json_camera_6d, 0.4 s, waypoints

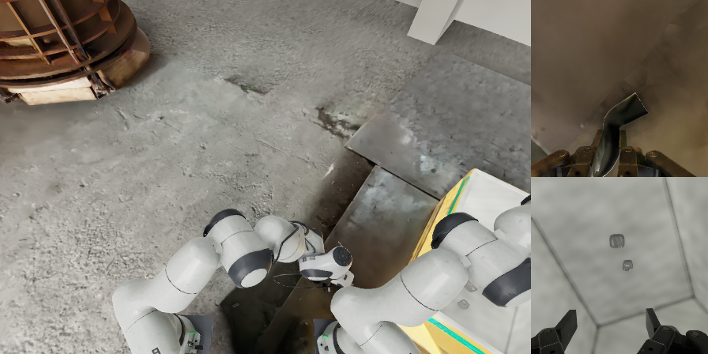R 887 288 982, -21 66 72, 54 70 -47, 75. L 245 458 1279, -4 55 84, 18 83 -53, 19. Camera 1353, 2 -57 -82
{"right": {"position": [0.887, 0.288, 0.982], "rotation": [0.814, -0.290, 0.503, 0.540, 0.695, -0.474], "gripper": 0.075}, "left": {"position": [0.245, 0.458, 1.279], "rotation": [0.982, -0.130, 0.136, 0.183, 0.826, -0.533], "gripper": 0.019}}

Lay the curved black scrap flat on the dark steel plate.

{"right": {"position": [0.887, 0.288, 0.982], "rotation": [0.814, -0.290, 0.503, 0.540, 0.695, -0.474], "gripper": 0.075}, "left": {"position": [0.231, 0.416, 1.238], "rotation": [0.982, -0.130, 0.137, 0.183, 0.826, -0.533], "gripper": 0.038}}
